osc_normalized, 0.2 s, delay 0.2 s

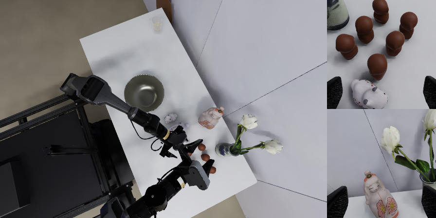R 408 -230 340, 92 23 -32, 12 -93 -33, 80. L 357 -187 114, 38 -62 -68, -86 -51 -1, 87. Camera 279 -163 953, 10 21 -97, 91 -41 0

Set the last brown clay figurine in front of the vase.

[-0.082, -0.028, 0.047, -0.011, 0.016, 0.025, -1.00, -0.084, 0.076, 0.108, -0.002, -0.003, -0.011, -1.00]
